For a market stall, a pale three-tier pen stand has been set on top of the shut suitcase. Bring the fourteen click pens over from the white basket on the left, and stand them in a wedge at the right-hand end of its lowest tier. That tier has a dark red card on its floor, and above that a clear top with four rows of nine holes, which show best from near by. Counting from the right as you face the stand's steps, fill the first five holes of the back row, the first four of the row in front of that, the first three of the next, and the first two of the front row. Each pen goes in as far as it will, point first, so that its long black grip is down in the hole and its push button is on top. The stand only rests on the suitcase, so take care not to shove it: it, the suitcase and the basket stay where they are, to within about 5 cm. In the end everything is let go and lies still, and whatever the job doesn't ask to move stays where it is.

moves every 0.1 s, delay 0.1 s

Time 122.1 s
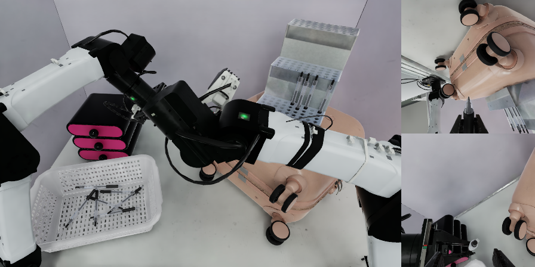C541 R500579362495524597579560489045 L487603374567575499531474591008

R494516511499498494500 L502493492496499498493
R494513505498497494500 L502493493497500499493
R494515502498497494500 L502493495
R495516501498497493500 L501494497
R495516500498497493500
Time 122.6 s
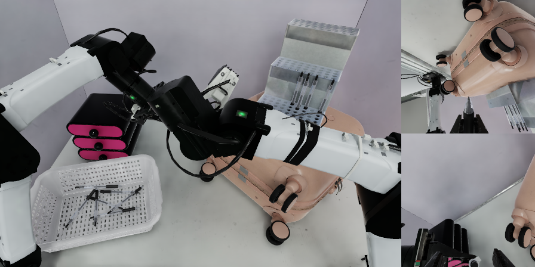C541 R500579365496523597578561489045 L488601372568574497530476592008

R496516500497498493500 L500503500
R497515500497498494500 L500503501
R497513500498498494500 L500502501
R498511500498498495500 L500502501
R500508500499499496500 L500502501
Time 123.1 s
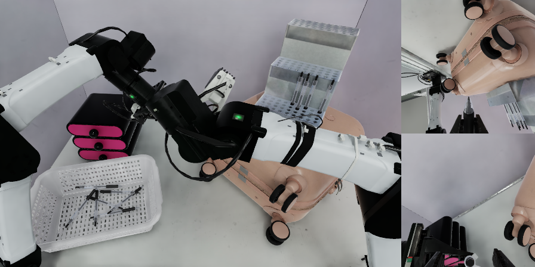C541 R499581365495524597581558490045 L488601372568573496530477592008

R500503500 L500502501
hold
hold
hold
R501499500500500500460
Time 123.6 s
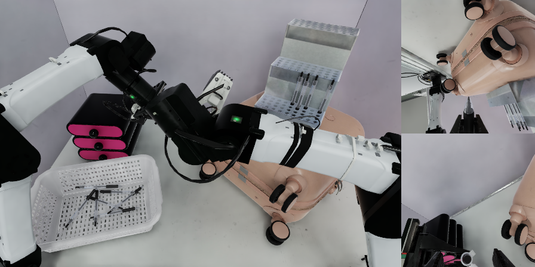C541 R498583365495525597582556490045 L488601372568574496530477592008

R501499500500500500460
R501499500500500500471
R502500500500501499491
R502500500500501499491
R502500500500501499491
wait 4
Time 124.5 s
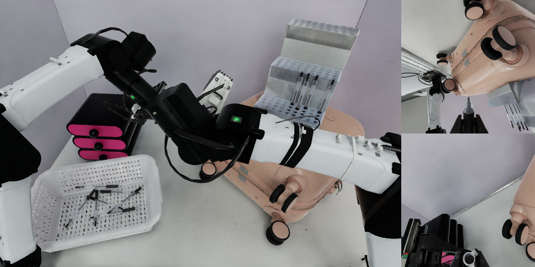C541 R498583365495525597582557490009 L488601372568574496531477592008

L497498501500499500516
L495496501500499500516
R506494500 L490492501501500500514
R508484501 L484488500
R527468503499499500492 L475493496508504502500
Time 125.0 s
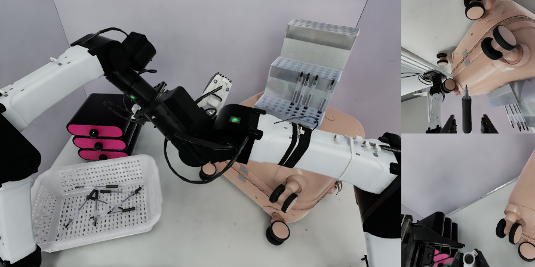C541 R499585365496527596585551489009 L488601372567574495531478592022

R545455504497497496492 L467497492515507504500
R570443504494493489492 L455509484527514508500
R587432502491490486492 L446516479538519511500
R596432499490486484492 L439522480548525514500
R596443497489482481492 L436526485553529517500
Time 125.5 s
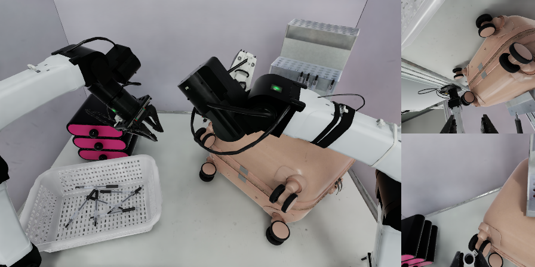C541 R519575369501535594593535486009 L474609364560580499545467583022

R589466496489479478492 L435531490554532522500
R582481496489476477492 L435534493553533526500
R570494496491475479492 L434536493549535531500
R559500497492474482492 L433536493546535534500
R544501503496476488492 L433535493542535537500
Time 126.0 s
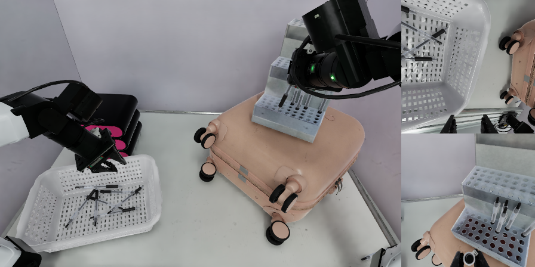C541 R564562370500550587600505497009 L447626352541587526583452530022

R533500509498477492492 L434535492538535539500
R519500517501480497492 L438531493533532539500
R508497524504483501492 L442528495528529538500
R495493526506485504492 L450523497523525535500
R489489527509487506492 L455520498518522533500
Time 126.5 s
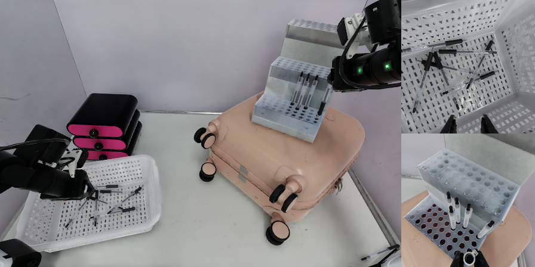C541 R581568375497560580599494508009 L425641344520587545598486483022

R485485525510489507492 L463515500514518528500
R484486524510491507492 L468511501511514524500
R484485519509493506492 L476506503509510518500
R485484514509494506492 L483503504507507514500
R486483511509495506492 L489499505505504509500
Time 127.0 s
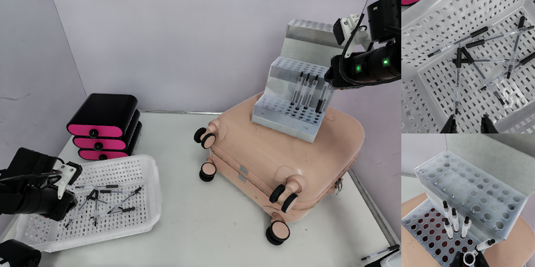C541 R581569379492559580599495513009 L416646342509585552594511466022

R487483509509495506492 L492497506505502506500
R487483509509495506492 L494497507504500504500
R487483509509495507492 L494497506504499503500
R489484509509496506492 L495497506504498503500
R492486508508498505492 L495497506503498503500
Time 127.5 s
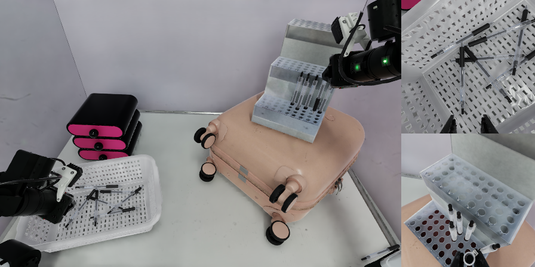C541 R579568380489558581599497516009 L415647342507584553591516463022

R495487506507499504492 L495497506503498502500
R498487503506500503492 L497497504
R500489501504500502492 L499499503
R501493499 L500500501
R502496498
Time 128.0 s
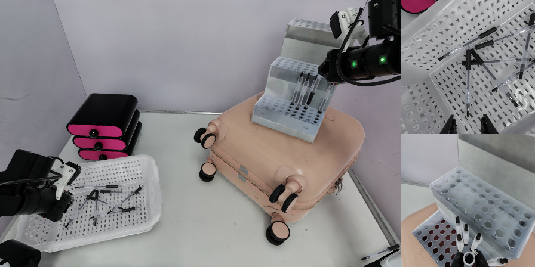C541 R577566383486553583598499518009 L413646344504583556592519465022

R502497497
R502497497
R502498498
hold
hold
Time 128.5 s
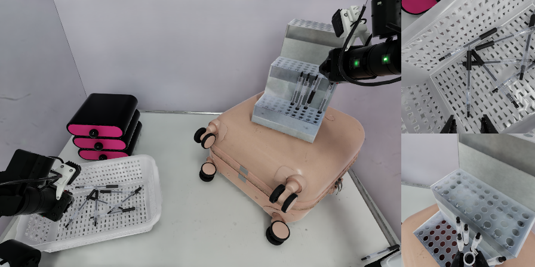C541 R578565382485552584598499518009 L413646344504583556592519465022

hold
R500501500 L501505503499501500508
R500501500501500500492 L501511506499501500508
R499505500 L502521514499501500505
R498508500 L502528520
R498514501 L504531526
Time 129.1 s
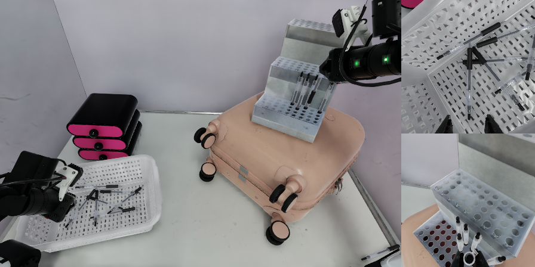C541 R578565382485552584598500518009 L412651345502584554592520465030

R497518503 L506529531503502498500
R497521504 L508522532506503497500
R497521504 L509516532507503496500
R497523504 L509509529508503496500
R497529506 L509504526508502496500
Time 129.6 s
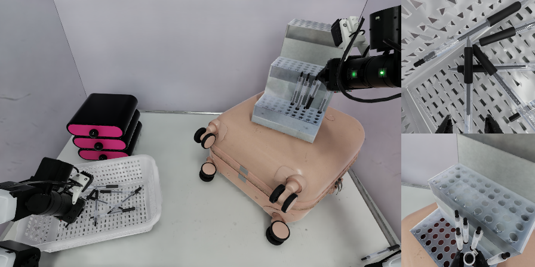C541 R578570381485549586598500518009 L412666352500587549591520464030

R497528506497500498492 L508502521507502496500
R498525505497501498492 L507502516506502497500
R499519504495500498492 L505503513505502497500
R499516505494500498492 L505503512504502497500
R499514505493500498492 L505503510503502497500
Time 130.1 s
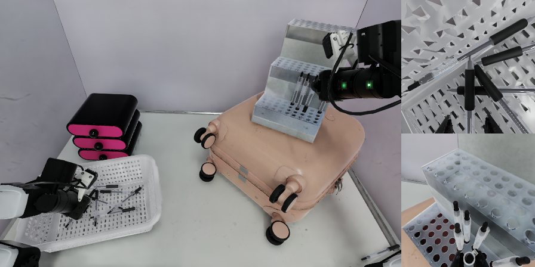C541 R577577383485552584598500518009 L413669356501585552591520465030

R499514506492500497492 L505502509502502498500
R499512505493500498492 L505500508502502498500
R499509503495500498492 L504500506502501498500
R500507501497500499492 L504499505502501498500
R499505501497500499492 L504499503
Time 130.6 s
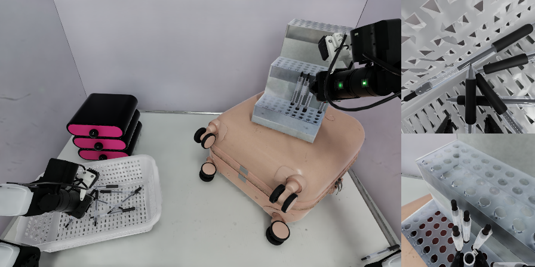C541 R577579384486556582598499518009 L414670359502584554591521465030

R499505501497500499492 L504499502
R499505501497500499492 L503499501
R500505501 L503499501
R500505501 L503499501
R500503500 L503499500
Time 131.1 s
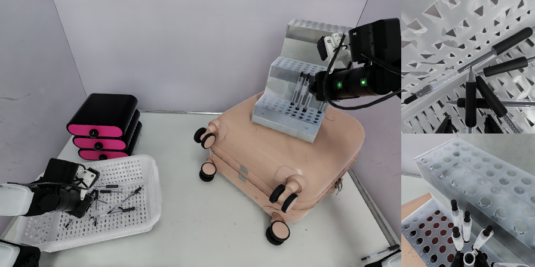C541 R577580384486557581598499518009 L414670359502584554591521465030

L502499500
hold
hold
hold
hold
